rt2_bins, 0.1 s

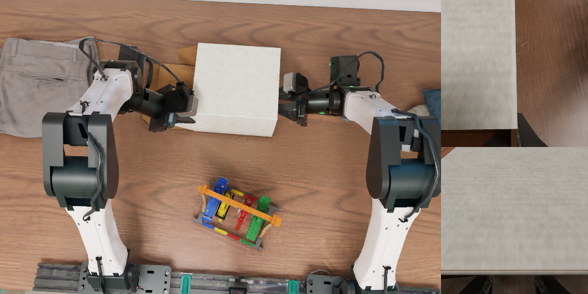R 429 -56 73, 5 95 -31, 100 -5 2, 30. L 373 133 74, -4 -75 -66, -100 4 2, 3. Camera 48 39 921, 29 2 -96, 6 -100 0

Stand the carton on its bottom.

0 128 128 128 129 128 129 175 128 128 128 128 128 128 255
